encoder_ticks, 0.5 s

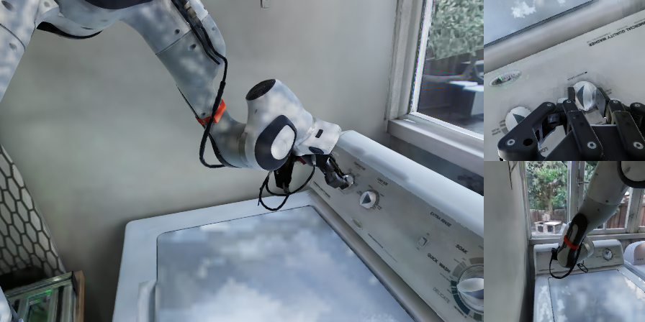R joints 39 40 -24 -114 5 190 48, 728 185 106, 65 1 -76, 36 88 32, 33. Camera 220 -395 492, 35 85 -40, 91 -40 -6
2486,2504,1780,752,2108,4213,2593,33

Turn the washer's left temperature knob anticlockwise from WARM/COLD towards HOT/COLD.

2473,2501,1792,755,2103,4209,2591,32
